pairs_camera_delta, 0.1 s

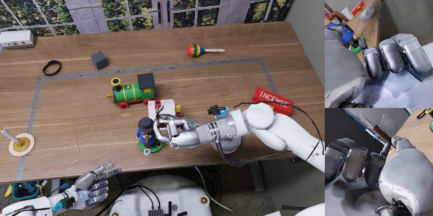R -13 33 730, -75 -58 32, 66 -61 43, 7, tips -39 -161 222, -37 -174 222, -17 -148 123, 4 -150 118, 19 -160 112. L -152 197 780, 90 -43 -8, 31 52 80, 35, tips -70 137 224, -70 183 225, -34 144 125, -13 145 122, 3 153 113. Camera 879, 0 -50 -86

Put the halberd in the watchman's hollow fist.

R: position x=+0 y=+8 z=+15 rotation rx=-0.1 ry=-0.7 rz=-1.3 grip=-7 thumb thumb_x=+0 thumb_y=+0 thumb_z=+0 | L: position x=+0 y=+0 z=+0 rotation rx=+0.1 ry=-0.1 rz=+0.0 grip=+2 thumb thumb_x=+0 thumb_y=+0 thumb_z=+0 index index_x=+0 index_y=+0 index_z=+0 little little_x=+0 little_y=+0 little_z=+0
